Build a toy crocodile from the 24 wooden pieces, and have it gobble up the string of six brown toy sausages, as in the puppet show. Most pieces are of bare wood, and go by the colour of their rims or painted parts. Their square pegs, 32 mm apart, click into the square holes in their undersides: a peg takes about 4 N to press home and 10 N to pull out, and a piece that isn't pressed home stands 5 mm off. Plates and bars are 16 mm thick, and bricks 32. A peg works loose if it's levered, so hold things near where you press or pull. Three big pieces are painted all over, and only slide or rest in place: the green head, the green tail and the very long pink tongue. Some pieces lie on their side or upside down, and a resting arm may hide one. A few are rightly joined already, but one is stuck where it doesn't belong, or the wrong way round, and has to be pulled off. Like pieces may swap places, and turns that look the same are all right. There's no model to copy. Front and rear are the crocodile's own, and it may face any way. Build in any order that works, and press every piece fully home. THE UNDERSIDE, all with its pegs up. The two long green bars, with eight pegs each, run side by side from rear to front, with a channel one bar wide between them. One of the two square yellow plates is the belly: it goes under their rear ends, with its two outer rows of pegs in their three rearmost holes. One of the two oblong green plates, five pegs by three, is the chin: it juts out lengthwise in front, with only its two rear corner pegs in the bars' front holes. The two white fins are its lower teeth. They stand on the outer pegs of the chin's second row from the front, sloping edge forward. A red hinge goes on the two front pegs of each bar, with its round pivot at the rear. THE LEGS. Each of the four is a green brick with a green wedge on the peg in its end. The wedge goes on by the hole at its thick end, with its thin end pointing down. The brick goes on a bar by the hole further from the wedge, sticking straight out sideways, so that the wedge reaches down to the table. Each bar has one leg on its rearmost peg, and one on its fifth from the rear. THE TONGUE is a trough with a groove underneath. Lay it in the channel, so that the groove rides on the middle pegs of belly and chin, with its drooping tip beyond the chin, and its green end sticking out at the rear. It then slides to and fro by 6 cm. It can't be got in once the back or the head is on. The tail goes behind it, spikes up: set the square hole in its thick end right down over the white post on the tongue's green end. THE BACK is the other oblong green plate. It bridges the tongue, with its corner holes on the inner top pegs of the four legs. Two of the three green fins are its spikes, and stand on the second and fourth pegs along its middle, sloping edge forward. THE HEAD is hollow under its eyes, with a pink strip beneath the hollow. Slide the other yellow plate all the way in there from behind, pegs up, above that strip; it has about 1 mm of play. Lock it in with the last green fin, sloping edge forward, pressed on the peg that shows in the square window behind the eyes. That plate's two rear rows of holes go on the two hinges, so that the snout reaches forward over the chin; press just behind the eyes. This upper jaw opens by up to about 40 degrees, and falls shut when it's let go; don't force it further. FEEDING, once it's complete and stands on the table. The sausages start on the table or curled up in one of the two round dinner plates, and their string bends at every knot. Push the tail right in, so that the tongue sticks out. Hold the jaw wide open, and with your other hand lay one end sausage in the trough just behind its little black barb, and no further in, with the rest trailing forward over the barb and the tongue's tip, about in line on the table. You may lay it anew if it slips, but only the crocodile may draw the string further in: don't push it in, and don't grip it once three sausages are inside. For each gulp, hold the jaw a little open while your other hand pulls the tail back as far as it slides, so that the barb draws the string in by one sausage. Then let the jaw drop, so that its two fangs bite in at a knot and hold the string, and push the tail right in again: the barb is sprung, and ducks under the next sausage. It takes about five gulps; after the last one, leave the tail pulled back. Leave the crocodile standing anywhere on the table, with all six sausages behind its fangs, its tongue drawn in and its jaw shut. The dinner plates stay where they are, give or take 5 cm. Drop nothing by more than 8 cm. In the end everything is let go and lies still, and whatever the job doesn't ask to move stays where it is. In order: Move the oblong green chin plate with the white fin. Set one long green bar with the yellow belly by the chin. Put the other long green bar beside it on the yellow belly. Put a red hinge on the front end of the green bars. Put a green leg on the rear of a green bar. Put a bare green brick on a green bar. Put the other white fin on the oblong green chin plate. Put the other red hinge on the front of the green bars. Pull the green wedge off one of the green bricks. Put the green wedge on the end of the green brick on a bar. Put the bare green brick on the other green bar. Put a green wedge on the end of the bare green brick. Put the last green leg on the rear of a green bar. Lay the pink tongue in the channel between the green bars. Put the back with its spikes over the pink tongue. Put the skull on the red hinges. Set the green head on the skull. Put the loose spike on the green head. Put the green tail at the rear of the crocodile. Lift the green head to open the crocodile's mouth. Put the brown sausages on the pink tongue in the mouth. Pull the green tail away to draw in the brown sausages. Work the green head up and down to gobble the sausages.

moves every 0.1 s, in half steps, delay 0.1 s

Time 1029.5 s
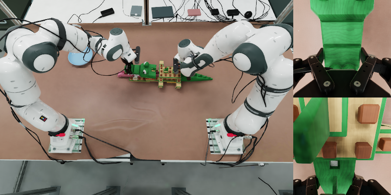C565 R575767417526597497507501600060e600614351 L468749423510599499494499400075e391617356

R536496495 L508478501504500512490
R550496493 L506484501505500507490
R567496490 L506484501505500507490
R581492490 L506484501505500507490
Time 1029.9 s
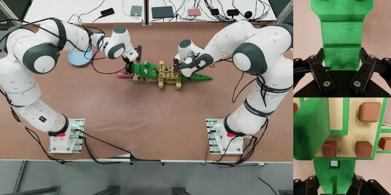C565 R576767417524597498506500600060e600614351 L469748423508600499494499400075e391617355

R593490487 L504486501503500508490
R597490484 L502488502
R587488484 L501492504
R579488485 L499496504
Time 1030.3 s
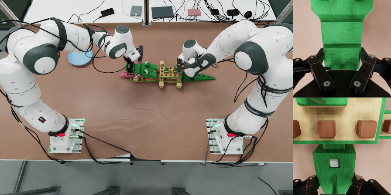C565 R582768417523597498507500600060e602613351 L470747423505600500494500400075e392617354

R574488483499500494490 L497498505
R568488484499500494490 L496500503
R568488484499500494490 L496500503
R566486484499500494490 L496500503
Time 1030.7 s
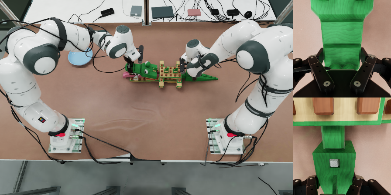C565 R586768417523597498508500600060e603613350 L470747423505600500494500400075e392617354

R564486485499498494490 L496500503
R561488485499498494490 L496500503
R554486484 L496500503
R544486486 L496500503
